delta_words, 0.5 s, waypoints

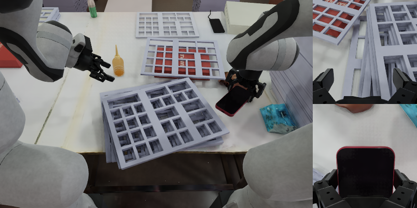R 342 584 570, 0 100 -1, 71 0 -70, 77. L -189 553 666, 71 66 24, 32 0 -95, 85. Camera 714, 1 75 66, 100 -1 0

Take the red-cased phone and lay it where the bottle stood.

R left 195 up 6 near 40 cw 27 close 26 L right 133 up 25 near 132 tipnear 4 cw 5 tipleft 14
